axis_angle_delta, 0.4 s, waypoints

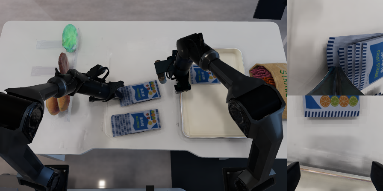R 351 -102 54, -3 8 -100, 98 20 -1, 85. L 301 107 19, 12 -56 -82, 18 -80 57, 0. Camera -25 -1 857, 36 2 -93, 1 -100 -1

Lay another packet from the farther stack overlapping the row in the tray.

right position: -1.5 4.8 -1.9; rotation: 0.43 0.55 0.71 2.2; gripper: 8.6
left position: -0.3 0.0 -0.2; rotation: 0.78 0.43 -0.45 1.4
